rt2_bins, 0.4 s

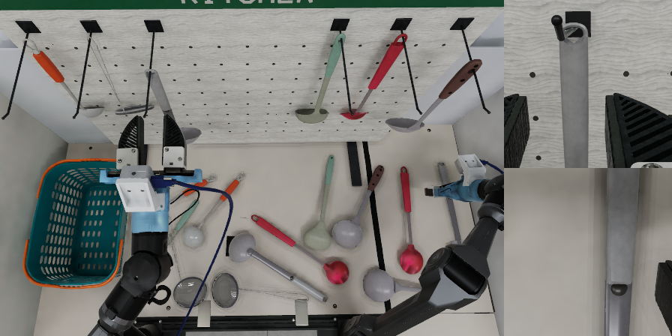R 392 -608 58, 27 -4 -96, 4 -100 5, 91. L 407 162 509, 99 0 17, 0 -100 -1, 38. Camera 148 4 1021, 32 -2 -95, -2 -100 1

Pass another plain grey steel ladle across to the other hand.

0 129 124 112 133 129 129 9 128 128 128 128 128 128 150
